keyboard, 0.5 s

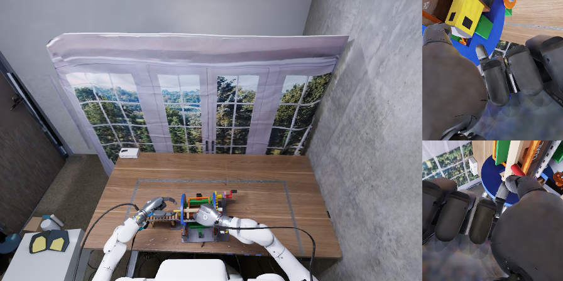R -60 1057 514, -10 73 68, 81 46 -37, 0, tips -62 -159 218, -63 -162 221, -35 -148 128, -15 -150 123, 1 -156 117. L -216 1126 583, 77 64 3, -3 0 100, 43, tips -61 144 221, -60 197 222, -27 155 120, -5 155 118, 13 161 109. Camera 1312, -1 71 70, 100 1 0

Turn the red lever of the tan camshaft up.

R> a17 f38 s18 i3 q4 l3 L> z2
